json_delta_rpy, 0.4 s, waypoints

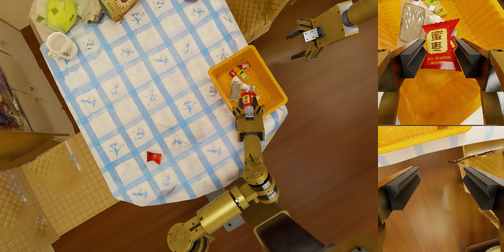R 560 -361 171, 15 7 -99, 96 -23 13, 59. L 477 -161 60, 46 -46 -76, -46 -86 24, 41. Camera 475 109 908, 4 -2 -100, -51 -86 0

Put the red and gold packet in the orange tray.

{"right": {"position": {"x": -0.1, "y": -0.1, "z": 0.0}, "grip": 0.66}, "left": {"position": {"x": 0.1, "y": -0.1, "z": 0.2}, "rotation": {"roll": -0.1, "pitch": -0.1, "yaw": -0.1}, "grip": 0.62}}
